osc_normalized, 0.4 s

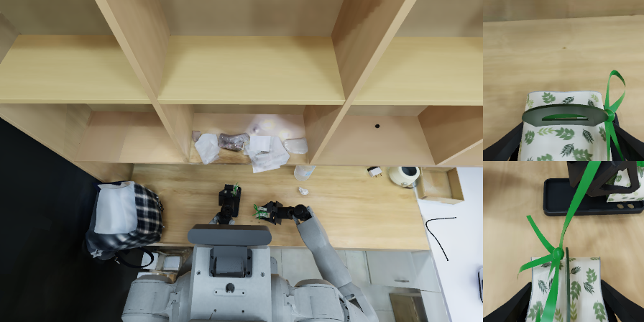R 356 -118 56, 11 81 -57, 99 -13 0, 56. L 477 55 38, 84 -6 -54, -7 -100 0, 62. Camera 76 -32 1280, 42 3 -91, 3 -100 -1

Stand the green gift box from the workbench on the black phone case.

[0.000, 0.000, 0.000, 0.000, 0.000, 0.000, 0.27, 0.002, 0.004, -0.011, 0.000, -0.005, 0.012, -0.89]
